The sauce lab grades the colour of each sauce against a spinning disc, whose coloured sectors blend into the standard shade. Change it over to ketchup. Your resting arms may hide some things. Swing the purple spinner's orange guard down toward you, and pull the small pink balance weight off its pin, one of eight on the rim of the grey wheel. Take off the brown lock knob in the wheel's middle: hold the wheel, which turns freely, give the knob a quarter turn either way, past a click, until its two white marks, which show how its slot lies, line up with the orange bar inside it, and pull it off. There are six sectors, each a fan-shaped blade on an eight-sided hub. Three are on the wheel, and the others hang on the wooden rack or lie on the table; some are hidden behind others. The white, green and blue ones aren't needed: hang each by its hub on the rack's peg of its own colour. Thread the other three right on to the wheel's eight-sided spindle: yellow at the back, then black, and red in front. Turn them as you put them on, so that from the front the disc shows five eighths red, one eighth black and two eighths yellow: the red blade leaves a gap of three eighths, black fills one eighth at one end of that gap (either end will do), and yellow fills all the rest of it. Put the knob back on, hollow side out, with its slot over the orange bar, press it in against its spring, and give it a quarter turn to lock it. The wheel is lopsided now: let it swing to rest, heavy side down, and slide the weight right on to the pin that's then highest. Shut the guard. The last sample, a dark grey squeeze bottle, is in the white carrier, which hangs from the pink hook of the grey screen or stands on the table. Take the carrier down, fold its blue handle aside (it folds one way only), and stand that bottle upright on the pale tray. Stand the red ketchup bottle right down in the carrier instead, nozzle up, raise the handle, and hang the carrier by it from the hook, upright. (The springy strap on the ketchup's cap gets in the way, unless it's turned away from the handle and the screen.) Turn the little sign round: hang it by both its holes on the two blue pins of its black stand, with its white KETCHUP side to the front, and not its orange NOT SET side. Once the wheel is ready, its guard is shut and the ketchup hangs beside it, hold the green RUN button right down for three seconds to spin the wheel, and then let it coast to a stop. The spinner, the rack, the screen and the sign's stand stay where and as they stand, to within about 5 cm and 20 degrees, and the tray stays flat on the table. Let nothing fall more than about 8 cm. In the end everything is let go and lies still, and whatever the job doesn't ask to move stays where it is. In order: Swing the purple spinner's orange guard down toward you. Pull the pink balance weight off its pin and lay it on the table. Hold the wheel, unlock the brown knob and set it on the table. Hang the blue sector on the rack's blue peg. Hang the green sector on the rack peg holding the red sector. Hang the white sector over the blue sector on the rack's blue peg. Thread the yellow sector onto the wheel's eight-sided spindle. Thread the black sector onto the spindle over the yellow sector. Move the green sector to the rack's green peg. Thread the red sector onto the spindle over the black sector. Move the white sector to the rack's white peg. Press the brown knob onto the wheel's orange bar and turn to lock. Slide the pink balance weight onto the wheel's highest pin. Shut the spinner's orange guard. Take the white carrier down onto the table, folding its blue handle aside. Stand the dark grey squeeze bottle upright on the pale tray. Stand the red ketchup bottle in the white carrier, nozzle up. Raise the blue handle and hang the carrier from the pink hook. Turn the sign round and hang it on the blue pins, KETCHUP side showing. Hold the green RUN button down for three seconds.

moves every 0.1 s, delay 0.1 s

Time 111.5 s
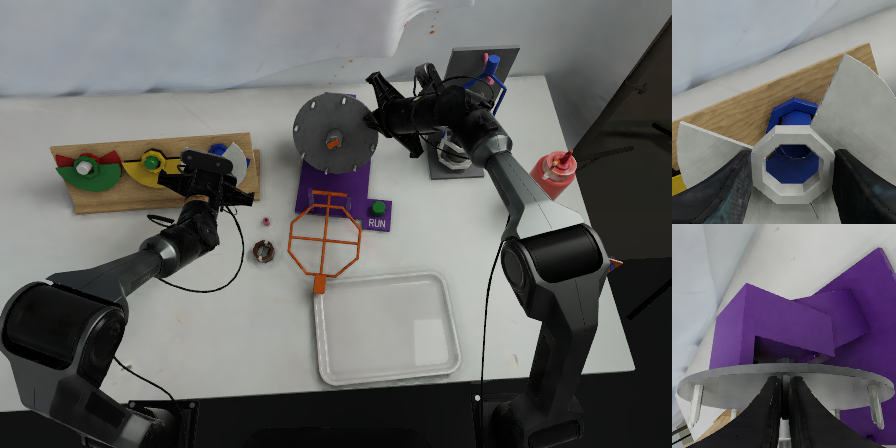C566 R518674385446570547545571446005 L435688366490548587594534492042

L502502508
L501503507
L501506512
L501510517
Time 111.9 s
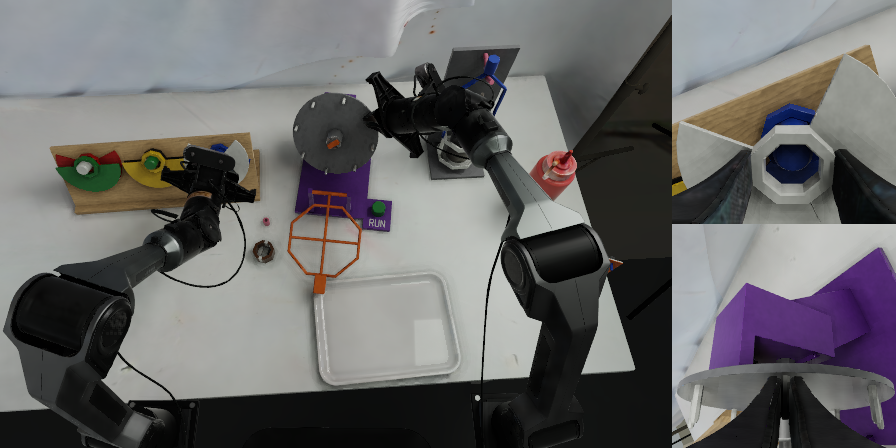C566 R518674385446570547545571446005 L435689368490548587594534492042

L501508515
L501505509
L501502504500501499517
L502501501500501499517
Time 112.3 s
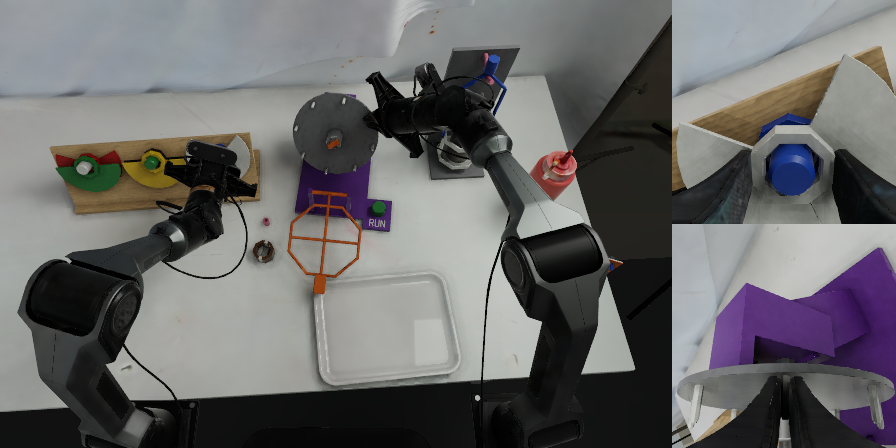C566 R518674385446570547545571446005 L435691372490548587594534492045

L502500500500501500513
L502502499
L502502499
L502502499
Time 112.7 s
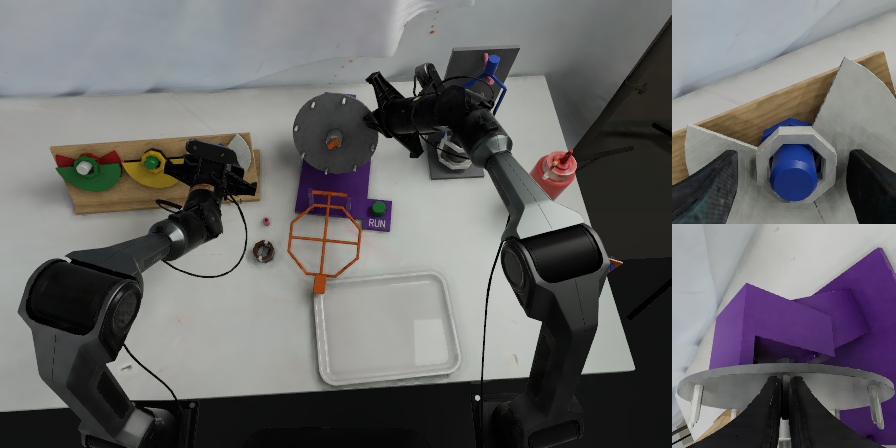C566 R518674385446570547545571446005 L435691373490547588594534492058

L501502499
L503497490
L504491482
L492488475500497494500
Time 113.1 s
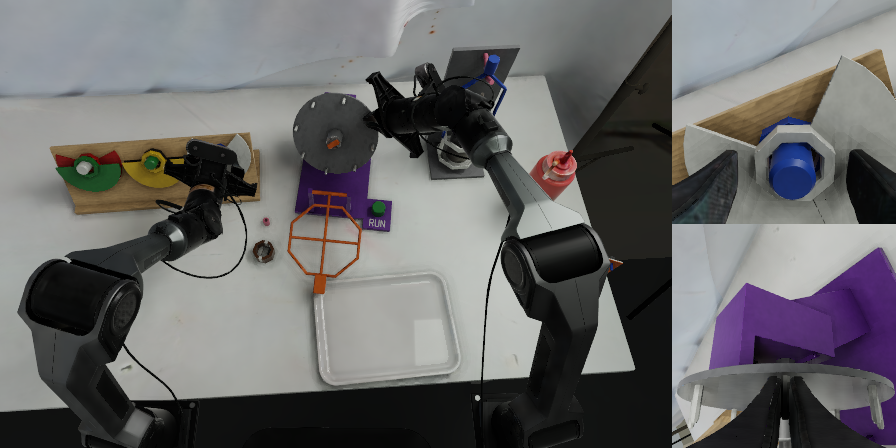C566 R518674385446570547545571446005 L435690371491548587593534491058

L482486474500494488500
L472491480500490482500
L467496487500489479500
L466500491500488477500
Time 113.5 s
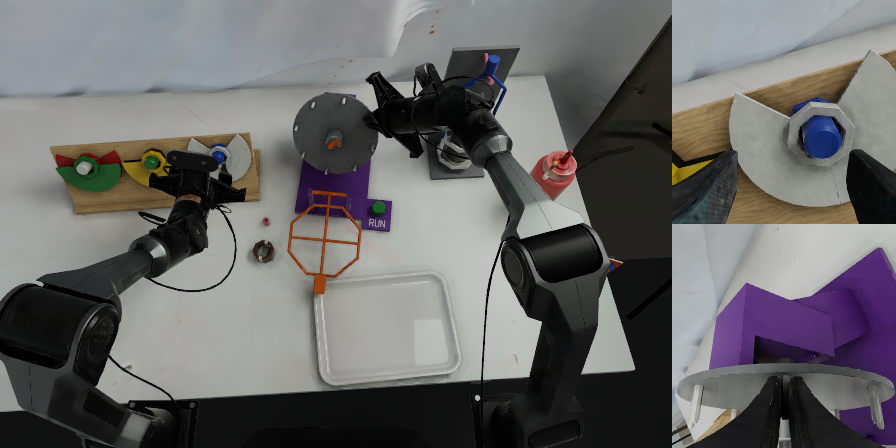C566 R518674385446570547545571446005 L428687364490548587598520501058

L466501492500489477500
L466501491500489477500
L466501491499489477500
L469501492499489479500
